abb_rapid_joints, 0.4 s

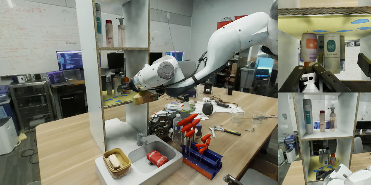R joints -64 50 75 -116 -144 145 106, 750 52 391, 91 -3 -41, 4 100 2, 59. Camera 73 432 596, 79 -55 -28, -57 -82 0
MoveAbsJ [-64.0,50.1,74.7,-115.7,-144.2,145.3,105.6], vmax, fine, tool0;
g_MoveTo 59.4;

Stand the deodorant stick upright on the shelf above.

MoveAbsJ [-55.7,56.1,69.4,-105.3,-142.4,146.8,99.1], vmax, fine, tool0;
g_MoveTo 58.8;
